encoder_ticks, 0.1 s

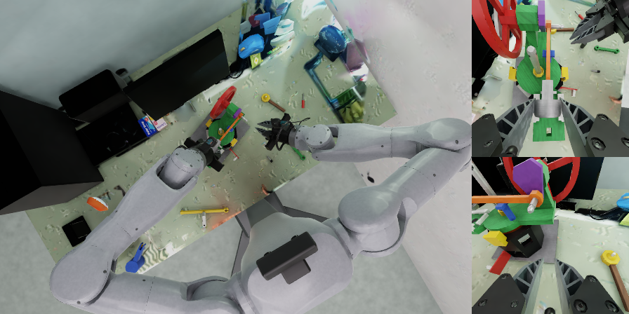R joints -58 -11 6 -123 74 -1 -17, 339 -147 101, 62 47 -63, 46 -87 -19, 14. L joints -12 -45 33 -117 -89 39 2, 345 33 165, 13 -40 -91, -93 -37 2, 36. Camera 247 5 1154, 4 -2 -100, -50 -87 0
1383,1919,2118,649,2886,2035,1855,14,1917,1532,2429,713,1036,2486,2065,36

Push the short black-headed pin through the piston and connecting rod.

1369,1882,2077,607,2910,2054,1719,14,1917,1532,2429,713,1036,2486,2065,0
